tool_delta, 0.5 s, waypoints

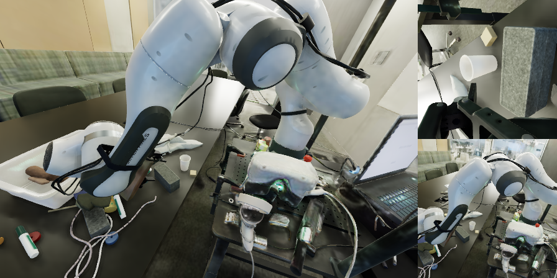R -141 468 468, 53 61 59, -43 79 -44, 84. Camera 563, 8 52 85, 99 -15 0

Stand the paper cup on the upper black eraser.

R503444504477495540501
